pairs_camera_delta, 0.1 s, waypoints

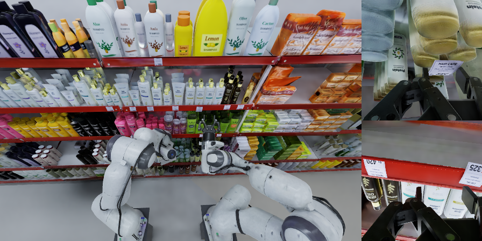R 184 -25 910, 8 -94 33, -99 -5 12, 60. L -187 253 1282, -36 6 93, -89 26 -36, 44. Camera 1276, 1 -66 -75

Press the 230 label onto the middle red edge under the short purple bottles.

R: position x=+64 y=+38 z=+2 rotation rx=-15.0 ry=-1.3 rz=+9.2 grip=+1 | L: position x=+0 y=+1 z=+0 rotation rx=-0.1 ry=-0.2 rz=-0.2 grip=-16
